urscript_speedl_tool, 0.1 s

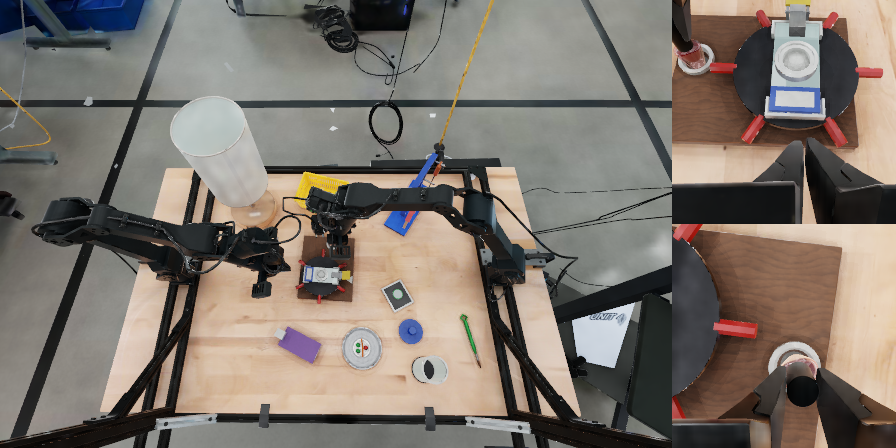R -16 867 351, -26 96 -1, -6 0 100, 14. L -139 831 247, 65 76 -2, -2 -1 -100, 0. Camera 932, -1 91 41, 100 1 0

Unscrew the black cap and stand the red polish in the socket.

speedl(in_tool([0.003, 0.002, 0.001, 0.12, 0.00, -0.46]), a=5) # right
rq_move(255) # right
speedl(in_tool([0.000, 0.000, 0.000, 0.00, 0.00, 0.00]), a=5) # left
rq_move(255) # left
